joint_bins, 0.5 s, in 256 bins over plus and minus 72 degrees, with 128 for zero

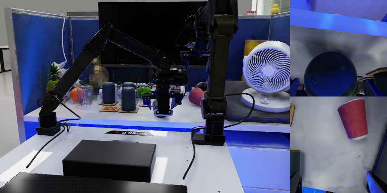R joints 8 82 79 -62 -3 -4, 329 -249 206, 39 10 -91, 22 -98 -2, 87. L joints -74 130 102 -58 -37 97, 225 -99 50, 57 11 -82, -18 98 0, 86. Camera -877 -197 362, 96 15 -23, 15 -99 0

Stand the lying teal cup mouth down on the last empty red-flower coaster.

128 128 128 128 128 128 254 130 128 123 136 128 132 157
